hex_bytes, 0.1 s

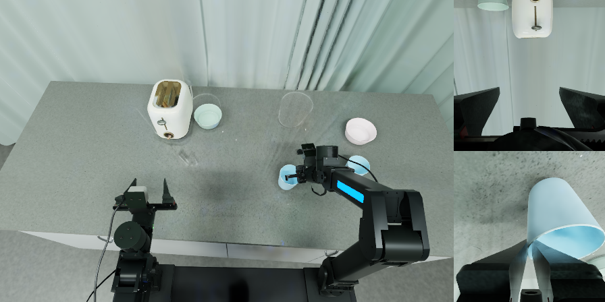R 248 829 375, -19 87 46, -98 -12 -18, 4. L -237 674 278, -1 9 100, -100 -2 -1, 83. Camera 923, -2 87 49, 100 2 0

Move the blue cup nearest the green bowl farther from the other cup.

78088B8257E48147E3FFF800800800800800800000
